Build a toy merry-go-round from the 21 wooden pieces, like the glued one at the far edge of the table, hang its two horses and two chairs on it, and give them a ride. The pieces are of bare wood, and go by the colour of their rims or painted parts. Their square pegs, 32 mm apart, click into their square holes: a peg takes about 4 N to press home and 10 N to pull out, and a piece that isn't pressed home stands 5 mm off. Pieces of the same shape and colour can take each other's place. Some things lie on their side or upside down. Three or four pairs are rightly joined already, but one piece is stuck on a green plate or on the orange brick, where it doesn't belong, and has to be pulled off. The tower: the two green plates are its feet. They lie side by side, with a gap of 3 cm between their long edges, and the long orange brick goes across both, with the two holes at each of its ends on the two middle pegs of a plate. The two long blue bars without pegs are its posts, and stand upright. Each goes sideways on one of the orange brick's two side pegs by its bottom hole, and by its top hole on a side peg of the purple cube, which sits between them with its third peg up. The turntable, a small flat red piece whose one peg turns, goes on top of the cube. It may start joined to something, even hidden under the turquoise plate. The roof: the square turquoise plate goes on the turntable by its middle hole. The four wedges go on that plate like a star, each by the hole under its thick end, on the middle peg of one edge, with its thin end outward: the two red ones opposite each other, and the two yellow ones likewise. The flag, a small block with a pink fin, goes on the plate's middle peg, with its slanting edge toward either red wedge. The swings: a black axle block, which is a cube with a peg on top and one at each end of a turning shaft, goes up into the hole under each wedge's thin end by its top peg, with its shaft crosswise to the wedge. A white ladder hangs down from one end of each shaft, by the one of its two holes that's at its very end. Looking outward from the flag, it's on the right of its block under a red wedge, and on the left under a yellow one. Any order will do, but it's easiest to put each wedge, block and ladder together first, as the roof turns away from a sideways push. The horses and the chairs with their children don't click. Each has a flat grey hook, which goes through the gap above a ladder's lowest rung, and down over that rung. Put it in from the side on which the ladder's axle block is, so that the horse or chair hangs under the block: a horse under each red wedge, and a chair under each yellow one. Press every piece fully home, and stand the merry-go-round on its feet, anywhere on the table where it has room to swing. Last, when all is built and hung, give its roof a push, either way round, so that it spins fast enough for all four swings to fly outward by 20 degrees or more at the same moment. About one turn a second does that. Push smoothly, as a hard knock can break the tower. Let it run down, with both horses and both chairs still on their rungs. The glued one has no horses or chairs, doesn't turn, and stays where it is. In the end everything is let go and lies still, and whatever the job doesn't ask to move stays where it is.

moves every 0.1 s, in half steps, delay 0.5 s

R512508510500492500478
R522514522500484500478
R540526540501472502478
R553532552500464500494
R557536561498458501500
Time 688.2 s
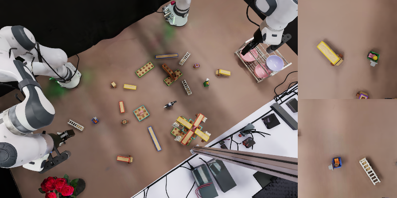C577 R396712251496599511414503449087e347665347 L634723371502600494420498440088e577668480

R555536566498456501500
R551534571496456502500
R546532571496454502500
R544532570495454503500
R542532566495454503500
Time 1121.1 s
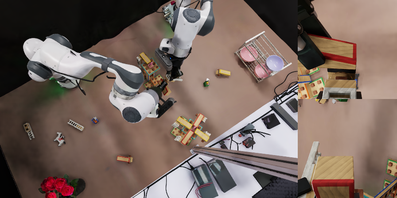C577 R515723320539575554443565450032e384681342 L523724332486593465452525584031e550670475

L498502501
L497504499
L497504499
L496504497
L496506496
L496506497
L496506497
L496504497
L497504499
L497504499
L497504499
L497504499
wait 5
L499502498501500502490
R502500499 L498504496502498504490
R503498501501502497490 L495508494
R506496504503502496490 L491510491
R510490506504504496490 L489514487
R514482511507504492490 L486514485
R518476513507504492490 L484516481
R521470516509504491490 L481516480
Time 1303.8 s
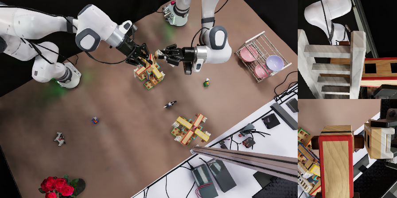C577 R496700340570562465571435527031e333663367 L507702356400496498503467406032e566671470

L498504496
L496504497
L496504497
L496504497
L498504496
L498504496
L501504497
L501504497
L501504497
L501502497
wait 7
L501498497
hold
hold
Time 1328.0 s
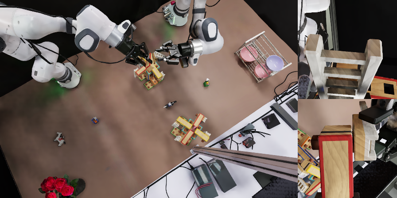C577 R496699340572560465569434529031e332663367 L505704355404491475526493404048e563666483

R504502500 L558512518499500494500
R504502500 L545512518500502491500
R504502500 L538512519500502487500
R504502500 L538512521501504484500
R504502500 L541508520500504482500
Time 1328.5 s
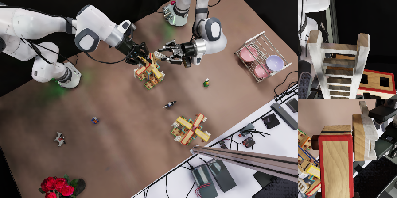C577 R496699341572560465569433528031e332663367 L511704356404491475526492404048e564666483

L545508522500504482500
L549508522501502479500
L551512526502504477500
L555514529502504477500
L558516531503504474500
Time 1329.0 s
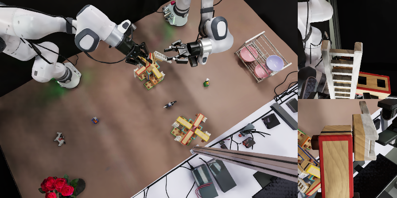C577 R496699341572560465569433528031e332663367 L518708358403497477523490403048e566666484

L561520532502504472500
L564524535503504470500
L567526536502506468500
R499500512502506504490 L571530538503506465500
R502500521505510506490 L576534540502506463500
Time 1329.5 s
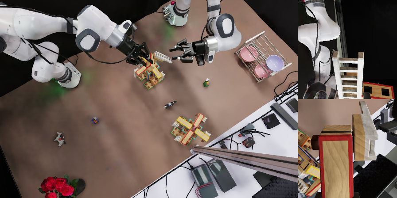C577 R497699340572560465569433528031e333663367 L525712361402509480519487403048e567666484

R507500546511520513490 L579538541501506462500
R516500564514526515490 L581540542500506460500
R522500581518532518490 L581540542499508458500
R531502589521536521490 L580540540499508458500
R533512589524538521490 L581540538496508457500
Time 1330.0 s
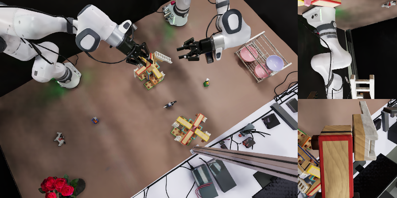C577 R497699341571561464570434527031e334663367 L537720366406530484511484402048e568665486

R537524587525538523490 L583542537496506457500
R536548576528538524490 L582542535495506458500
R533570566529536526490 L581542533496506460500
R529586557530536525490 L571534530496504464500
R521594552533536526490 L561528528496502469500
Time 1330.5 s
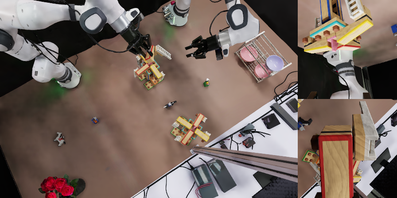C577 R497699352557570457580440507031e341663369 L550730373416553491500485401048e569665488

R515596548533536526490 L547520521495502476500
R513594547533536526490 L535514521495500480500
R510592547533536526490 L524508517494500487500
R507592546533538526490 L516502514494498492500
R507590546532536524490 L511500513496498496500
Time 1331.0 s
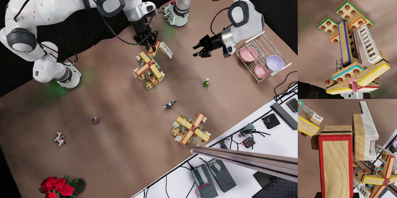C577 R500708363535581453585451478031e360666369 L564739379431572496491486401048e569665490

R506586544532536524490 L510498511496498496500
R507580541531532522490 L510498511496498496500
R506574539530530521490 L510498511496498496500
R506550535525520514490 L507496510496498496500
R504542534524518513490 L504496509
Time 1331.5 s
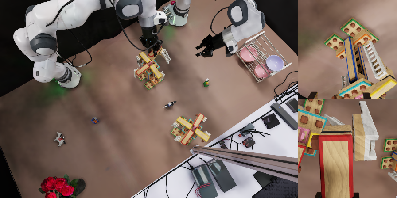C577 R501725367511591459580468450031e378673369 L568742380436577497488487402048e568664491

R499534534523516511490 L503496505
R496530533521514512490
R497526530521512510490
R499524530520510508490 L500504496
R499522530520508508490 L500504496
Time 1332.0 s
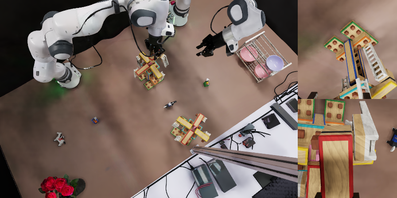C577 R502740370493595469570483431031e391682369 L569742381438578496488486402048e568664492

R497520530518508509490 L500504496
R498512528517504507490 L500502496
R498512528516504505490 L500502496
R498512528518506504490 L500502496
R496510529516504505490 L500502496
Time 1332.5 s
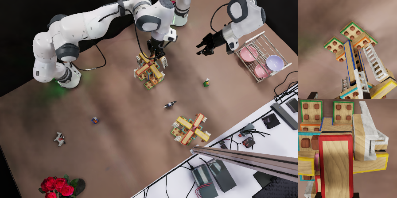C577 R503745371486596475564490424031e396687368 L569741382438579495489485402048e568664495

R495506525516502505490 L500502496
R496502524515500504490 L500502496
R496498524515500504490 L500500496
R496498524514498502490 L500500496
R496496524513498503490 L502498495
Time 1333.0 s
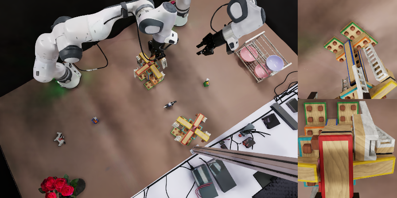C577 R503749372482596479560493420031e399690368 L569741382438579495489485402048e568664495

R498498519510498502490 L503496496
R497498513508498503490 L501496497
R500500504
hold
hold
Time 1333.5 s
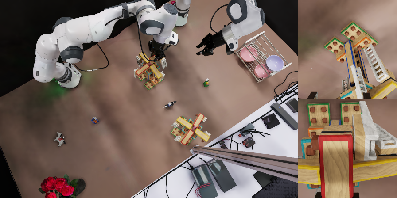C577 R503750373481596481559496419031e399691368 L569742382438579495488485402048e568664494

hold
hold
hold
hold
hold
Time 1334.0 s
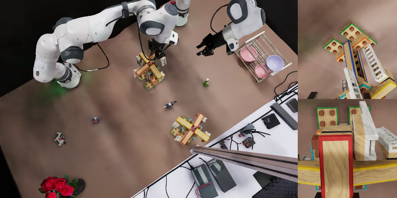C577 R502749375480597486559500419031e400691368 L569741382439579495488485402048e568664494

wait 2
R506502508
R515502517
R522516522
R528530524499502498490
R524544517
R520548508
R517546503498506496490
R516542501500508496490
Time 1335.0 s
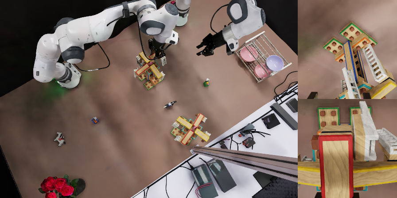C577 R503749376480597486560501420031e401692368 L569741382439579495488485402048e568664494

R512542501497508495490
R507542501498506496490
R503532501498506496490
R500530500498506496490
R499526498498506496490
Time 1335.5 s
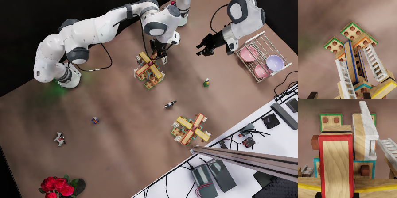C577 R505756379479597486561502421031e404696370 L569741382438579495488485402048e568664494

R499524498498506496490
R498524496498506496490
R496522496500506496490
R496520496500506496490
R493518495500506496490
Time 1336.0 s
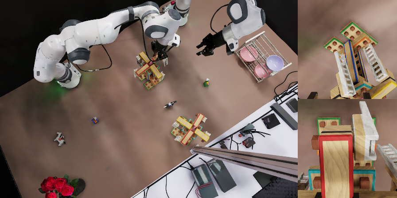C577 R507762380479597486560502420031e405697370 L569741382438579495488485402048e568664494

R490512494499506498490
R488508495
R489502496
R490502498500504496490
R492500497500504496490
